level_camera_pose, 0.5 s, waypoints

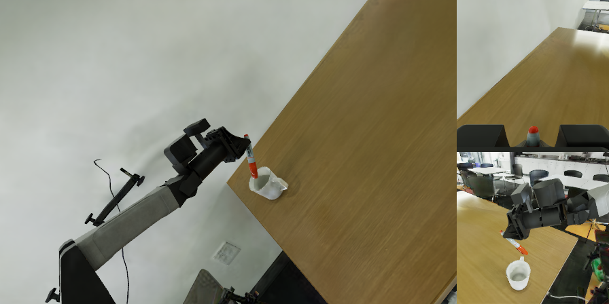R -247 320 515, 53 33 78, 83 -1 -55, 14. Camera 547, -46 46 76, 71 71 0
R438580379553533578583499445014

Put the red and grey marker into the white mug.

R434583384555530578582499442000
